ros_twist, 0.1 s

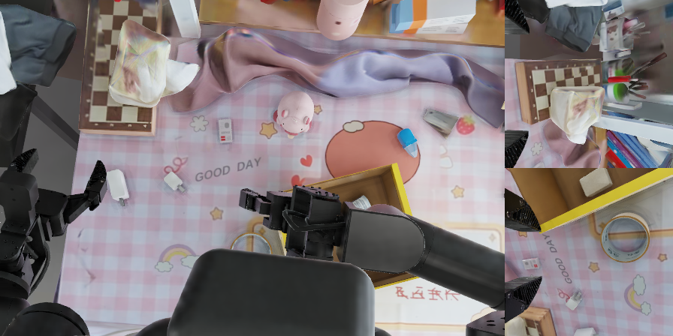R 243 2 164, 26 32 -91, 1 94 33, 54. L 301 338 201, 81 -12 -58, -14 -99 1, 105. Camera 118 18 1263, 16 1 -99, 4 -100 0

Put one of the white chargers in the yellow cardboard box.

right_twist: {linear: {x: 0.009, y: 0.144, z: -0.013}, angular: {x: -0.09, y: -0.40, z: 0.61}}
right_gripper: {position: 0.055}
left_twist: {linear: {x: 0.000, y: 0.000, z: 0.000}, angular: {x: 0.00, y: 0.00, z: 0.00}}
left_gripper: {position: 0.105}
